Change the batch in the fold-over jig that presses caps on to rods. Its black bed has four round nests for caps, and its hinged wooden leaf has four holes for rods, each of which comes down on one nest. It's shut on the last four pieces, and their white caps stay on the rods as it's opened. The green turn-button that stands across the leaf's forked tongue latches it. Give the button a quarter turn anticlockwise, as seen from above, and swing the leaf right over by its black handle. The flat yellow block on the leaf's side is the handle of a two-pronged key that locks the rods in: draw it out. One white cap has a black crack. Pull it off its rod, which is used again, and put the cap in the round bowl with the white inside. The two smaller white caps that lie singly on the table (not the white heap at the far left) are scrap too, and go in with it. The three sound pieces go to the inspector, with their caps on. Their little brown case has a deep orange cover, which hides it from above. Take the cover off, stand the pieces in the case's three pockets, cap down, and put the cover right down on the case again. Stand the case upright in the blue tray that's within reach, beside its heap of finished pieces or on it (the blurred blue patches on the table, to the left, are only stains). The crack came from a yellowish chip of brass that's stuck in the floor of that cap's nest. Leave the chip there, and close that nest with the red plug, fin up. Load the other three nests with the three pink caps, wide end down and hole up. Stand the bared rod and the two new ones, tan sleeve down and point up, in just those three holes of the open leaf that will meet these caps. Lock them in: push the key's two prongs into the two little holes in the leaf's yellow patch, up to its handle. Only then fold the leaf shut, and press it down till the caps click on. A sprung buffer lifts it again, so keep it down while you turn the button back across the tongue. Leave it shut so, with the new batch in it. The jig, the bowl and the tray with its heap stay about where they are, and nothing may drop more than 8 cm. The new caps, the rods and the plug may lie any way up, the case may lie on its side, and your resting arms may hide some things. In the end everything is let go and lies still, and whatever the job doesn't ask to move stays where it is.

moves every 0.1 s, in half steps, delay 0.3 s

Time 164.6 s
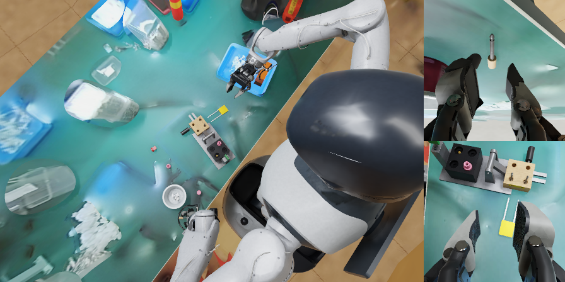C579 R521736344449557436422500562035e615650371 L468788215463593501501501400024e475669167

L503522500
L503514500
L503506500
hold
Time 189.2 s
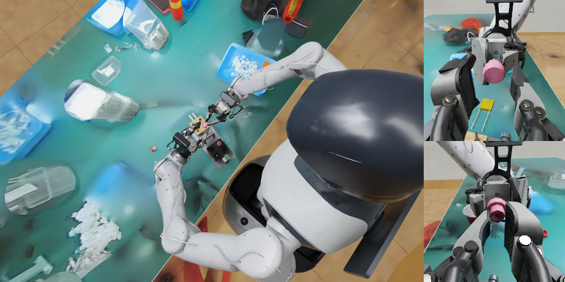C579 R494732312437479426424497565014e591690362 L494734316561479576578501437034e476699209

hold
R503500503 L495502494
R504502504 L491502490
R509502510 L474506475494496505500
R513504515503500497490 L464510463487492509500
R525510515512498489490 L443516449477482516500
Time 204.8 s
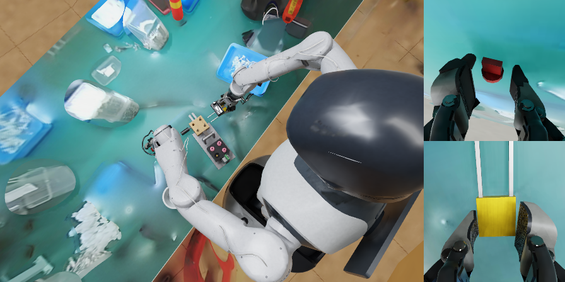C579 R515795348466590473439501580039e595683366 L423793297454589498558528424033e481690242

R504504499 L501502499499502499478
R503504497 L501500499500500500486
R503504497 L500498500500500500490
R504504499 L500500500500500500490
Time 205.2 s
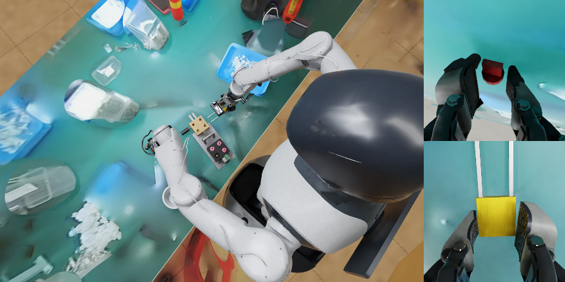C579 R515795348466590473439501580039e595683366 L423793297454589498558528423023e482691243

R504504499 L499500499500500500490
R503504497 L500498500
R503504497
R504504499
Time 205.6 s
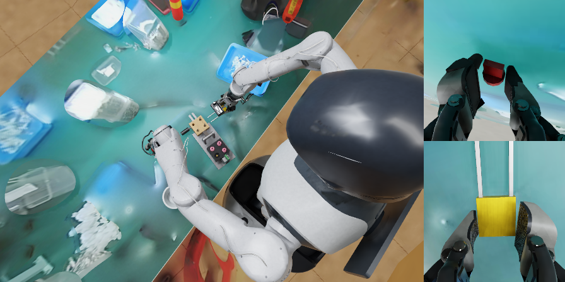C579 R515795348466590473439501580039e595683366 L423794297454589498558528423021e482691243

R504504499
R503504497
R503504497
R504504499
R504504499
R503504497 L500494500
R503504497 L501490499
R504504499 L506478497502494496490
R504504499 L510470496505486490490
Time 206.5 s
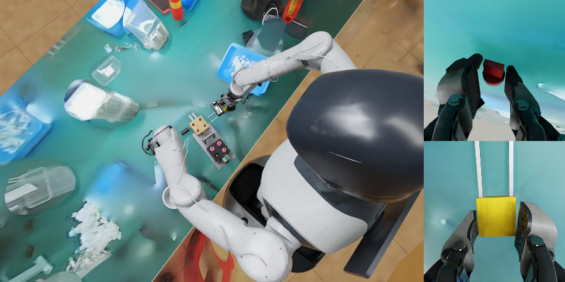C579 R515795348466590473439501580039e595683366 L423793297454589498557528423021e481690242

R503504497 L519468494511474482490
R503504497 L530470489517464477490
R504504499 L539480486520460474490
R504504499 L543490482524458473490
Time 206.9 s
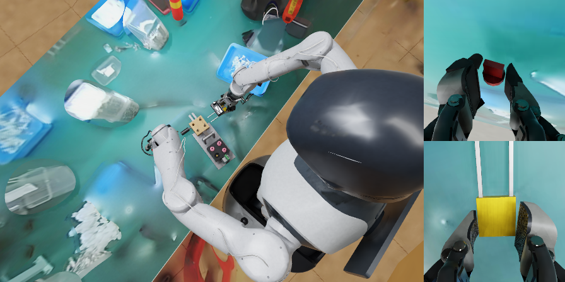C579 R515795348466590473439501580039e595683366 L425789296459591496565526429021e477688238

R503504497 L551498478525458474490
R503504497 L549500474527456476490
R504504499 L554502476531456477490
R504504499 L554502473534456480490
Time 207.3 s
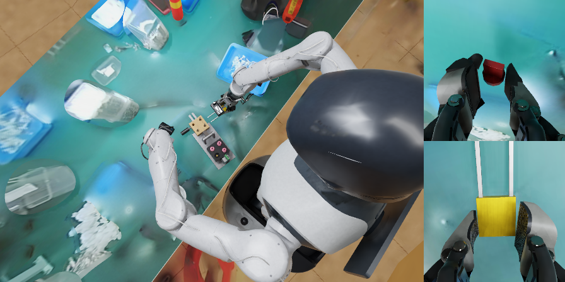C579 R515795348466590473439501580039e595683366 L434785293477597502587521456021e472687226

R503504497 L557504473535458485490
R503504497 L557506473536458486490
R504504499 L557510473536460492490
R504504499 L555512472534462496490
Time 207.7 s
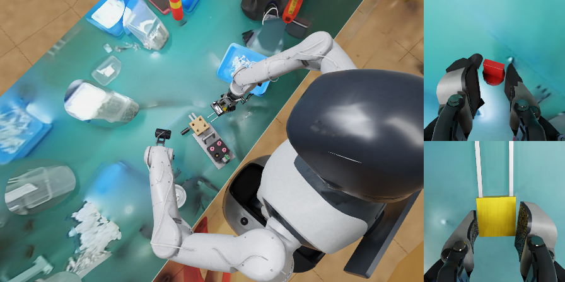C579 R515795348466590473439501580039e595683366 L444785289488597520599514492021e471690208

R503504497 L559516473536462497490
R503504497 L555520472535460500490
R504504499 L549530474528468501490e551534446
R504504499 L542536478524474503490e550538463
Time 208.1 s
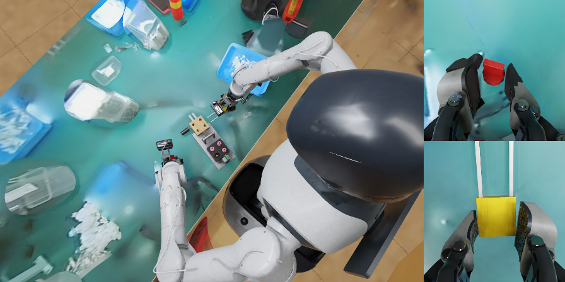C579 R515795348466590473439501580039e595683366 L453785286481589542596508526021e475693189

R503504497 L526532487514484501490
R504504499 L522530491504494499490
R504504499 L504516499
R503504497 L504512499
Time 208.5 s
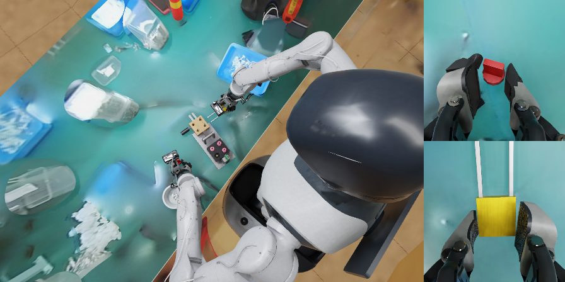C579 R515795348466590473439501580039e595683366 L460790282468578553588503548021e483698179

R504504499 L501506499
R504504499 L503502500
R503504497
R503504497
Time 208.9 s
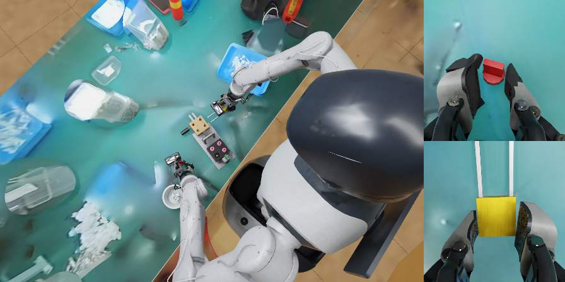C579 R515795348466590473439501580039e595683366 L462793282467578554587502550021e485700179

R504504499
R504504499
R503504497
R503504497
R504504499
R504504499
R503504497 L500502500500500500514
R503504497 L500500500500500500514
R504504499 L502496496500500500510
R504504499 L503492492
R503504497 L505486487499508499500
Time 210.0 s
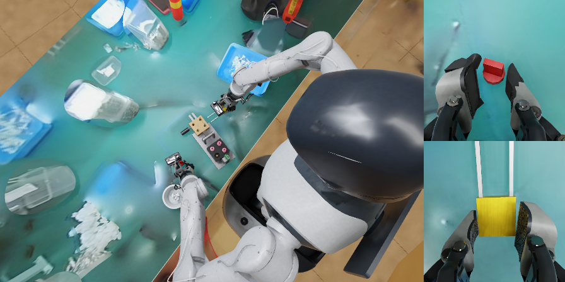C579 R515795348466590473439501580039e595683366 L462793282467578554587502550027e485700179

R503504497 L506480486496516498500
R504504499 L501478489494530500500
R504504499 L500480494493544498500
R503504497 L490484495490550501491
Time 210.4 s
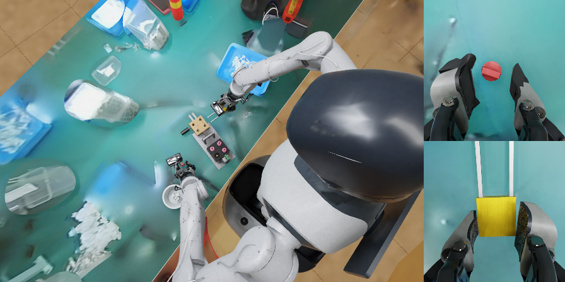C579 R515795348466590473439501579039e595683366 L464791280470578555589502546033e484698177

R503504497 L486486499490554501491
R504504499 L487488501490554501494
R504504499 L483488502490554504500
R503504497 L487488504491554505500
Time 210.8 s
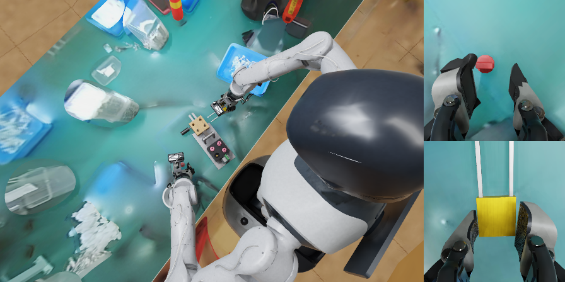C579 R515795348466590473439501579039e595683366 L466788279492582557599501513028e480692177

R503504497 L486488505491554505500e484502539
R504504499 L487490506491554505500e485504546
R504504499 L484488512493552507500
R503504497 L487488512494554508500
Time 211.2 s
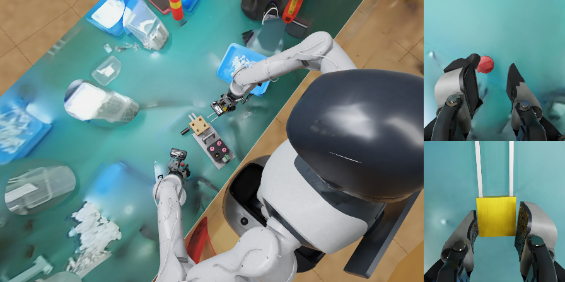C579 R515795348466590473439501579039e595683366 L466787278514586549595501470025e475690183

R504504499 L488490511494554508500
R504504499 L488492511495546507500
R503504497 L488494511495540507500e469456564
R503504497 L491498505496526504500e474456548
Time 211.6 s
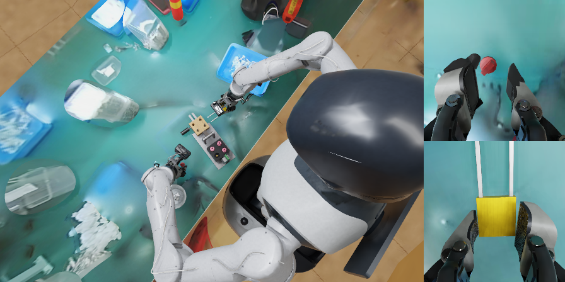C579 R515795348466590473439501579039e595683366 L465785279529589535575502434025e472689193

R504504499 L487498501497514506500
R504504499 L492500497498504504500
R503504497
R504504499
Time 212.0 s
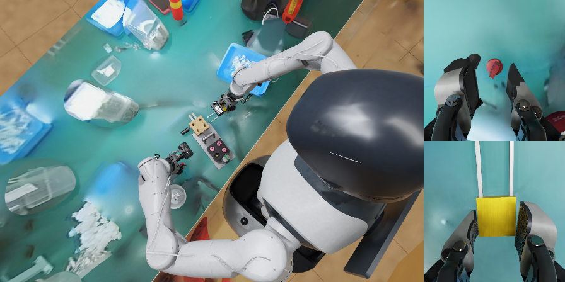C579 R515795348466590473439501579039e595683366 L464784281534591525557502418025e467684203

R504504499 L496498501
R503504497 L496498501
R503504497
R504504499
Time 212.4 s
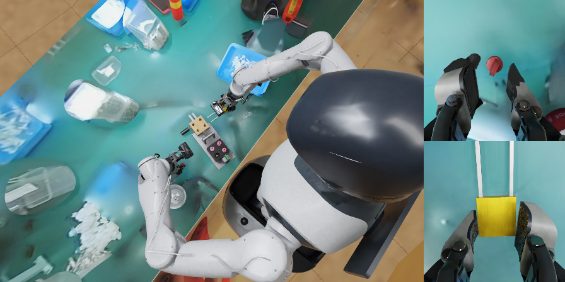C579 R515795348466590473439501579039e595683366 L464784280533591524556502417025e467684204

R504504499
R503504497
R503504497
R504504499
R504504499 L501506499500506500500
R503504497 L503512497500512500500
R503504497 L506520497500514500500
R504504499 L503528497500516500500e494486541
R504504499 L503530497499512499500e495484542
R503504497 L496528493497510503500
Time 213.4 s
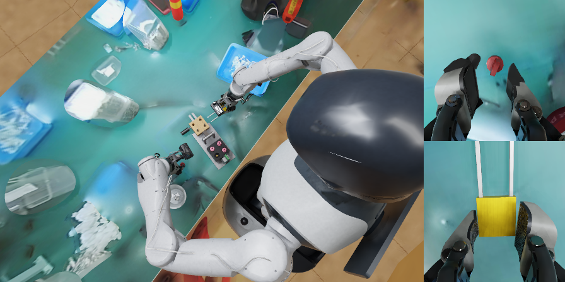C579 R515795348466590473439501579039e595683366 L464786280534591523551502414025e467683206

R503504497 L497520497
R504504499 L503512500
R504504499 L504506499499500499475e498492513
R503504497 L506504497499500499475e498490510
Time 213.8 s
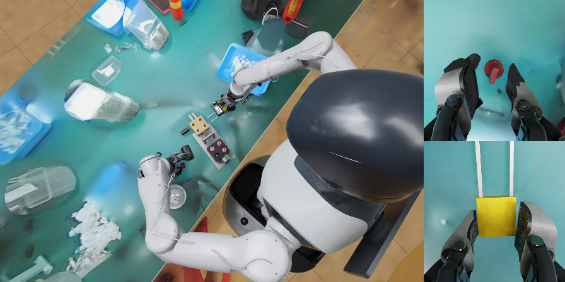C579 R515795348466590473439501579039e595683366 L464791280535591520545503411025e467682212

R503504497 L500500497500502500488
R504504499
R504504499
R503504497
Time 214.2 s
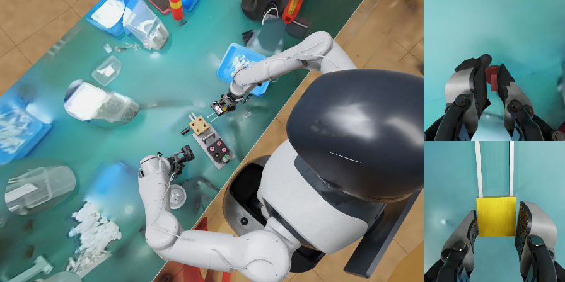C579 R515795348466590473439501579039e595683366 L464792280536591520544502410006e467682214

R503504497
R504504499
R504504499
R503504497
R504504499
R504504499
R503504497
R504504499
R504504499 L500494500
R503504497 L500488500
R503504497 L510468502500498500496
R504504499 L519450507500494500496e484458479
